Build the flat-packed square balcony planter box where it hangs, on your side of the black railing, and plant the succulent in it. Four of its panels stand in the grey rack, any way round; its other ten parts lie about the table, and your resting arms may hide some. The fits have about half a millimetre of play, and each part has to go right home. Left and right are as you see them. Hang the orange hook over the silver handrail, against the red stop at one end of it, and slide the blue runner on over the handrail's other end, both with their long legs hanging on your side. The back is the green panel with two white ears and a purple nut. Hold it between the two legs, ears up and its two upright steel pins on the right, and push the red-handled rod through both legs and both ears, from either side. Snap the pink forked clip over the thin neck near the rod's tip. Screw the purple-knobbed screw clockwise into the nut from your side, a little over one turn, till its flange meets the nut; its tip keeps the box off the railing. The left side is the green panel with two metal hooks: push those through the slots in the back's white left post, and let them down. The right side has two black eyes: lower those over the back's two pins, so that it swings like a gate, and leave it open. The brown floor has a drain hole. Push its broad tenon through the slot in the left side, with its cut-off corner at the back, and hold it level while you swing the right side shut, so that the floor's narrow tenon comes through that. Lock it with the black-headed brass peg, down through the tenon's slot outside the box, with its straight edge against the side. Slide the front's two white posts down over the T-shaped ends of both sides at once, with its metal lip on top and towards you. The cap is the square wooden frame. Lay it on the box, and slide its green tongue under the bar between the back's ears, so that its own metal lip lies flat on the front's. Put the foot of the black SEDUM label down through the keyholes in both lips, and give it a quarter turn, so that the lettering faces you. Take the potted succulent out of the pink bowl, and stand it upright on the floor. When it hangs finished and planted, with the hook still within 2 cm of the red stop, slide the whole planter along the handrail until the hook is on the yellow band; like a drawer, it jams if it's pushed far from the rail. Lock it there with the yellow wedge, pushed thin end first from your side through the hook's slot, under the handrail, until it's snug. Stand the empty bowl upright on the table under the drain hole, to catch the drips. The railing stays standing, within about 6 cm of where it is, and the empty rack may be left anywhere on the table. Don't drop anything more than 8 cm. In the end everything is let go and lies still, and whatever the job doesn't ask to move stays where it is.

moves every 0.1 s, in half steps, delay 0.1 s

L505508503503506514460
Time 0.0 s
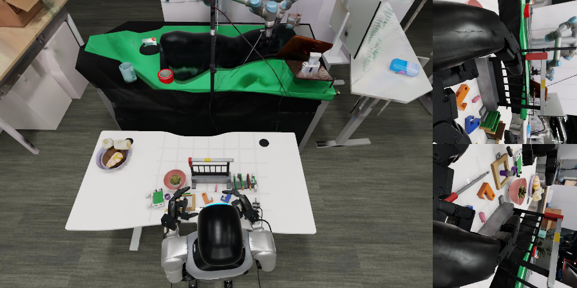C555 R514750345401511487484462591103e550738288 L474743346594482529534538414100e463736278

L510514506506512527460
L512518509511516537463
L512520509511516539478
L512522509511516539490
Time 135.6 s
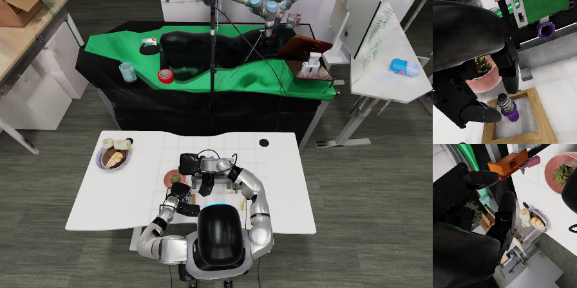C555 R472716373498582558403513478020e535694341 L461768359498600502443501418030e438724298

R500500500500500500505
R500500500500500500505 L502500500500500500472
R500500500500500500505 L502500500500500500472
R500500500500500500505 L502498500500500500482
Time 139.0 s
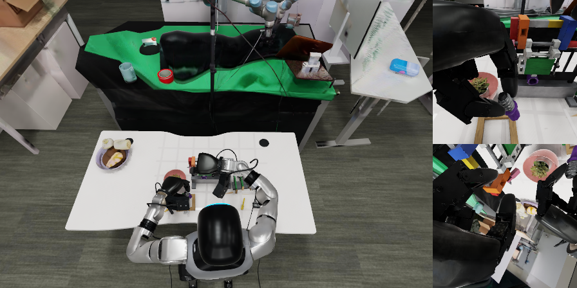C555 R486716366473593526404477483027e551703337 L466741355544590499448525418016e432718291

R526488471469498534505 L515454484495502454490
R524488472469498534505 L515454484497502453490
R522488472469496534505 L515456484497502453490
R520488473469496534505 L513458485497500453490
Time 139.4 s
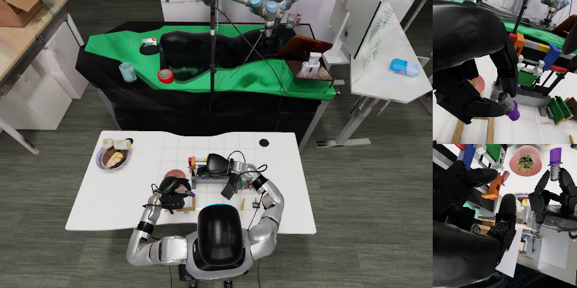C555 R491715363458590511409459489027e556707334 L468735353564577498454535418016e432719289

R521488475468498532505 L513460487495500454490
R521490477468498532505 L513462487495500454490
R519490477468498532505 L515462484495502454490
R517490477469498534505 L514464482495502454490
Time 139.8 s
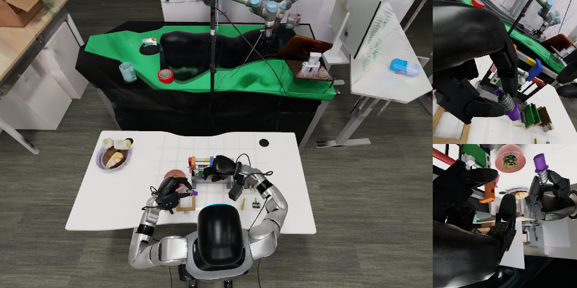C555 R496714359441580492420440500027e560711330 L471727351584554497467546417016e434721287

R520492481468500532505 L514464482497502453490
R518492481468500532505 L515466484497502453490
R516492482468500532505 L515466484498502455490
R514492482466500532505 L515468484496502456490
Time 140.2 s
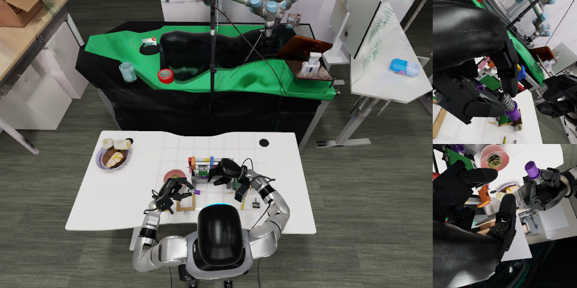C555 R499714357429567480430430512027e562715326 L474722349594533496478552417016e436724285

R512492483466500532505 L515470484496502456490
R510492481468500532505 L515472484495502454490
R508494482468500532505 L515474484495502454490
R506494480468498532505 L516476482495502454490
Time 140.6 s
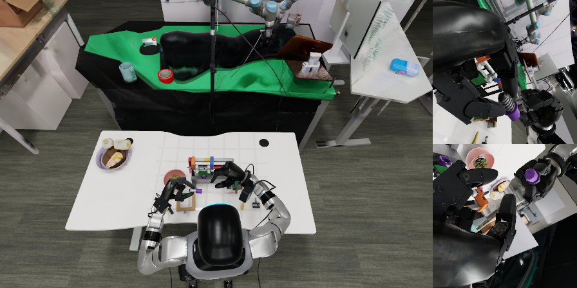C555 R502714355418549469443422528027e563719322 L476717347600507496493555417016e440727283

R504492481468498532505 L518478481495504454490
R502494481468498532505 L513488487497504470490
R499496480466498532505 L508496492499504486490
R497498480466498532505 L506502492
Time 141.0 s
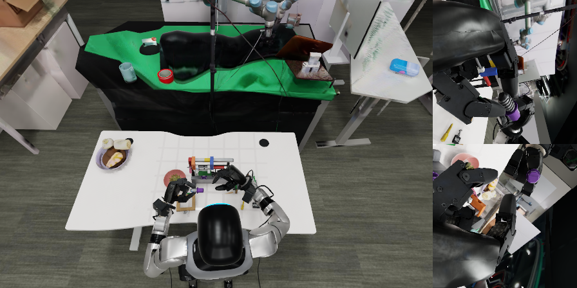C555 R503713353411526463458420543027e563723319 L478713345599485495504554416016e445730281

R497498480468498530505 L507504494
R495498481468498530505 L507506494
R494498481466498530505 L507506494
R492500481466498530505 L503504495
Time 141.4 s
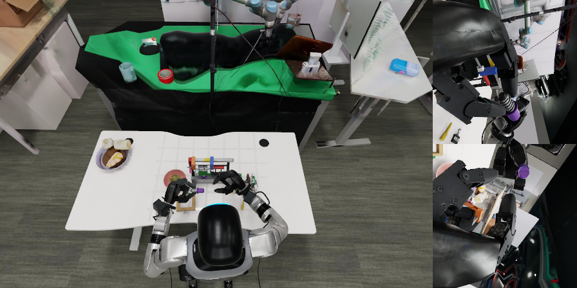C555 R503713351408502461474424559027e561727315 L479713345599485495504554416016e445730281

R490500482468496530505
R488500482468496530505
R486500483466496530505
R483500481466498529505
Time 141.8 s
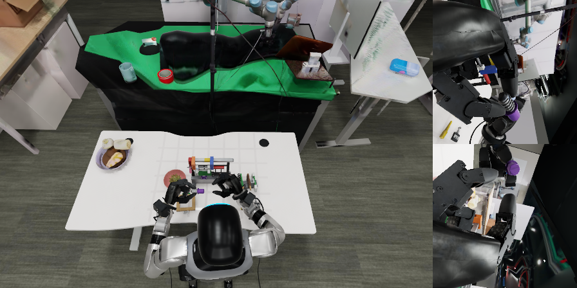C555 R502713350410475464489435575027e557731310 L479713344599484494504554416016e445730281

R481502482467496528505
R486502483480496519505
R491502486490496509505
R492504485497496503505
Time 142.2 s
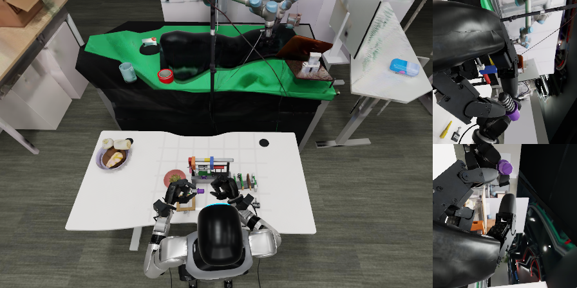C555 R500713350414460469497444583027e555734307 L479713344599484494504554416016e445730281

R492502485498496500505
R494504485498496500505
R492504485498496500505
R495502489500496500505
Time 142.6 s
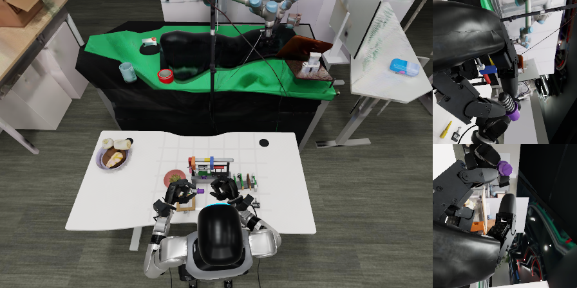C555 R500714349414459470497445584027e555734307 L479713344599484494504554416016e445730281

R496500493500498500505
R497500495500498500505
R497500497500500500505
R500502498502500500505
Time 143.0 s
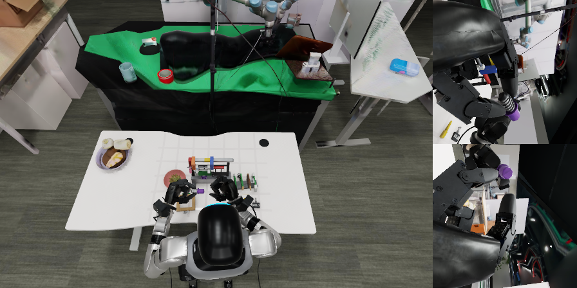C555 R500714348415458469496446584027e555734306 L479713344599484494504554416016e445730281

R500502500502500500505
R500500500500500500505
R500500500500500500505
R500500500500500500505
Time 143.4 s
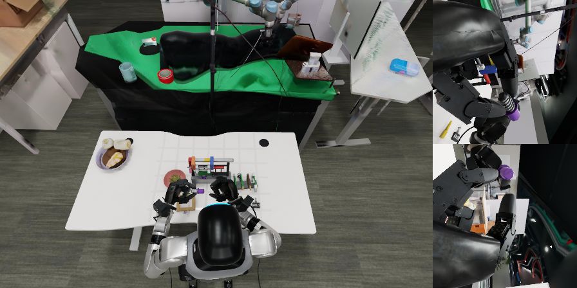C555 R500714348415459469496445584027e554734306 L479713344599484494504554416016e445730281

R500500500500500500505
R500500502500500500505
R489494496500500500505
R478488493499500502505
R471484488499500502505
R472486486500500502505
R481490490500500500505
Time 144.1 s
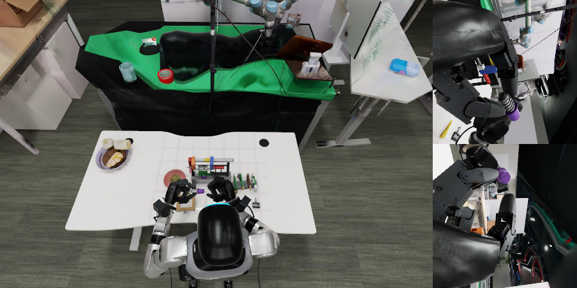C555 R496712347415457470497446584027e553734306 L479713344599484494504554416016e445730281

R484492493500500500505
R484492493500498500505
R484492493500498500505
R484490491500498500505
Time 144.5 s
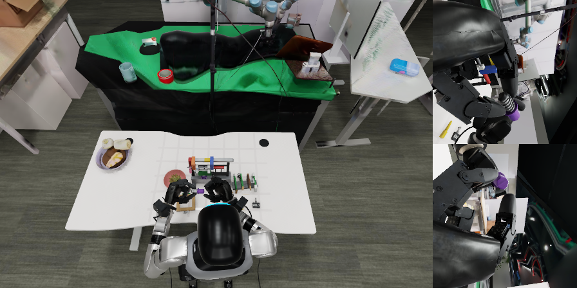C555 R494711346415457470497446584027e551735306 L479713344599484494504554416016e445730281

R484490491500500500505
R484490491502500500505
R490494494502498500505
R495496497500498500505
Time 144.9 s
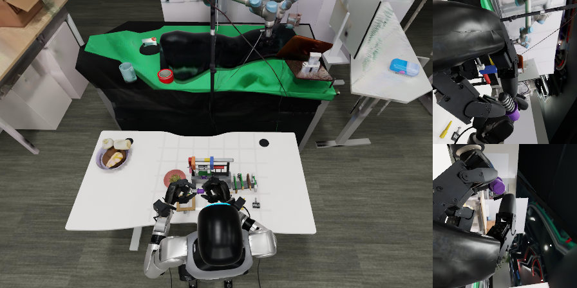C555 R492710345415457470497446584027e550735306 L479713344599484494504554416016e445730281

R497498497500498502505
R498498499500498502505
R498498499500498502505
R500498498500500500505
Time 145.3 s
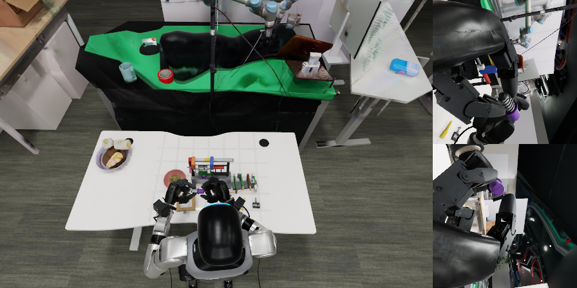C555 R491709345415457470497446584027e550735306 L479713344599484494504554416016e445730281

R500498498500500500471
R500498498500500500471
R500502500500500500482
R500500502500500500488
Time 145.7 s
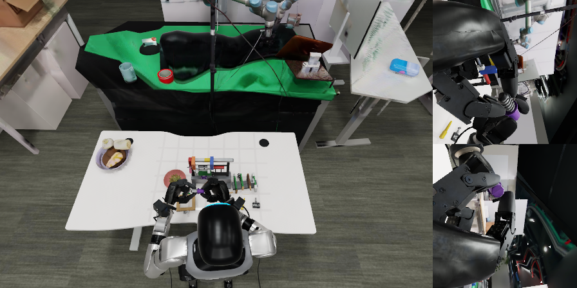C555 R491709345415457469497445584016e550735306 L479713344599484495504554416016e445730281

R500500502500500500488
R500500502498500500488
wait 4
L500500500500500500522
L500500500500500500522
L500500500500500500518
L500500502500498500511
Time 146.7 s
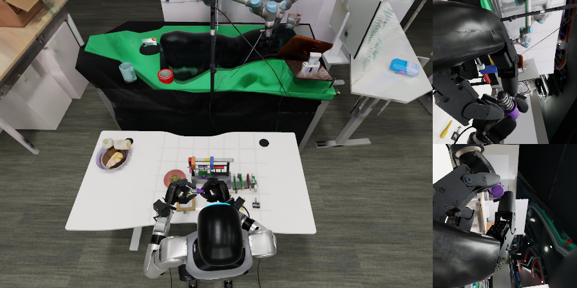C555 R491709345415458469497446584016e550735306 L479713344598484494504554416023e445730281

L500500502500498500508
L500500500500500500506
L500500500500500500505
L500500500500500500505
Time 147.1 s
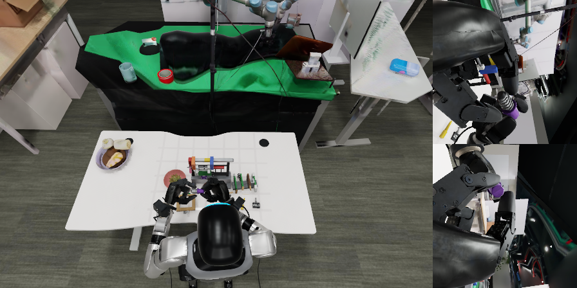C555 R491709345415457469497446584016e550735306 L479713344598484494504554416028e445730281

L500500500500500500505
L488502501500500500505
L474506502
L474504504
L472504504
L474504504
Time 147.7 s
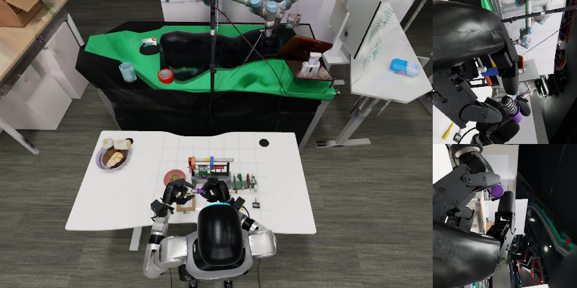C555 R491709345415457469497446584016e550735306 L476714344598484494504554416029e444730281

L472504504
L476502503
L478500503
L478500503
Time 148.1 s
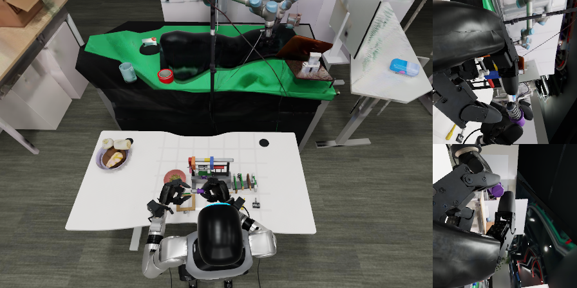C555 R491709345415457469497446584016e550735306 L473715344598483494504553415029e443729281

L479500505
L482500504
L488498503
L492498502
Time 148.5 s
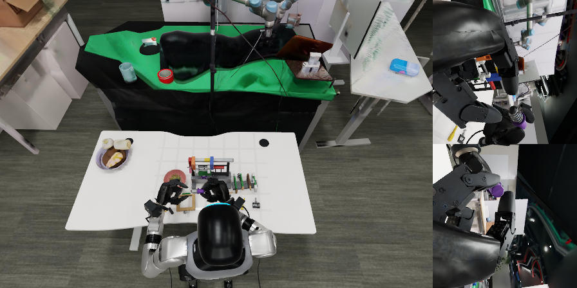C555 R491709345415457469497446584016e550735306 L470716345598483494504553415029e443729281

L495498503
L495498503
L495498503
L496498501
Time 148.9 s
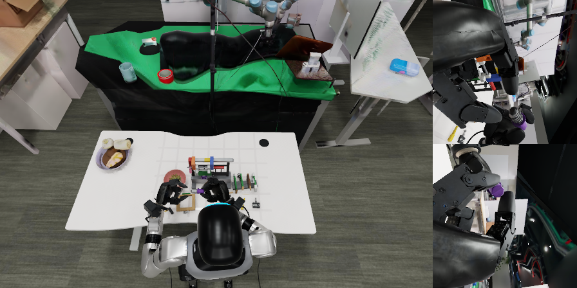C555 R491709345415457469497446584016e550735306 L470715345598483494504553416029e443729281

hold
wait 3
L501498512495500513500
L503498524490500527500
L505498532486502536500
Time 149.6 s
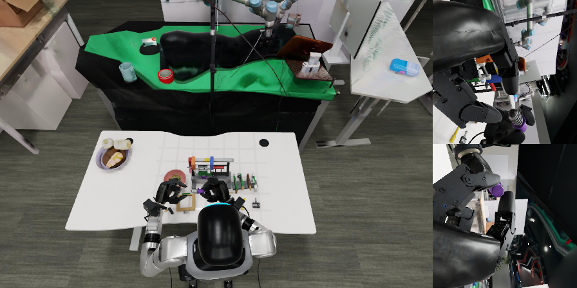C555 R491709345415457469497446584016e550735306 L469715346599488494502553415029e441728282

L505500532484502539500
L503500532484500537500
L505502532482500537500
R493496496514500491490 L505502532482500537500
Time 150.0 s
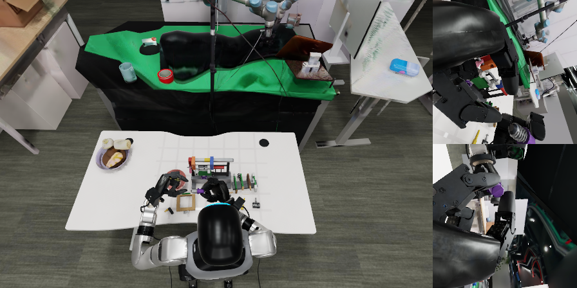C555 R491709345415457469497446584016e550735307 L469714351599510493489545411029e435722288

R486490493527498483490 L503502532484500539500
R481494490535498475490 L501504533484498539500
R479500490534498471490 L499504533484498539500
R479510490534498470490 L499504531484498539500
